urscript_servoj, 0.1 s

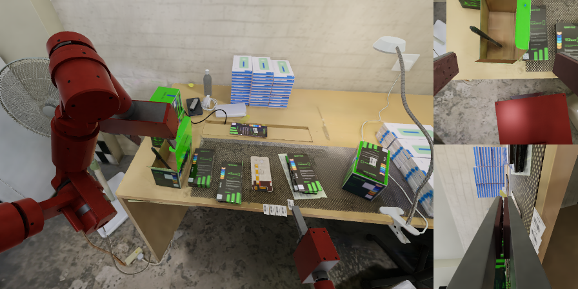R joints 64 -102 -89 -97 -31 -17 109, 411 -235 40, 100 5 -6, -6 0 -100, 1. L joints -143 -111 136 -110 -14 141 -54, 492 162 256, 42 -5 -91, -13 -99 -1, 90. Torso joints 589. Base. Head 0 45. Camera 111 1 629, 71 0 -71, 0 -100 -1
servoj([1.1087, -1.7871, -1.5490, -1.6979, -0.5473, -0.2949, 1.9087]) # right
rq_move(254) # right
servoj([-2.4943, -1.9360, 2.3758, -1.9188, -0.2475, 2.4604, -0.9371]) # left
rq_move(11) # left
set_torso([0.589])
set_base([0.000, 0.000, 0.0000])
set_head([0.0002, 0.7853])

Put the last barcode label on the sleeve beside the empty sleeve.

servoj([1.1833, -1.6880, -1.7211, -1.8880, -0.4815, 0.0979, 1.8906]) # right
rq_move(255) # right
set_base([0.000, 0.000, -0.0011])
